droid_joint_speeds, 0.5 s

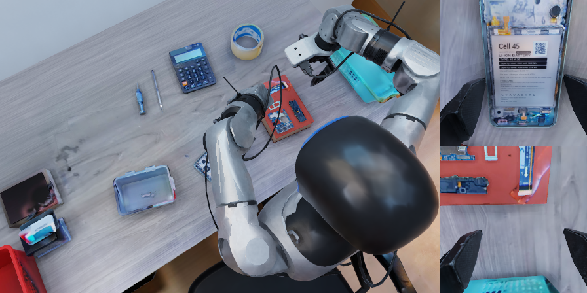R joints -64 -76 62 13 19 17 75, 291 -249 97, 3 21 -98, 99 -14 0, 82. L joints -107 -3 -120 37 89 -70 31, 246 11 16, -10 24 -97, 96 26 -3, 74. Camera 47 167 791, 26 -16 -95, -54 -84 0

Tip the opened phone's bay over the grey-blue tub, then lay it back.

[0.00, 0.00, 0.00, 0.00, 0.00, 0.00, 0.00, 0.00, 0.00, -0.01, -0.02, 0.01, 0.02, 0.02, 0.04, 0.00]
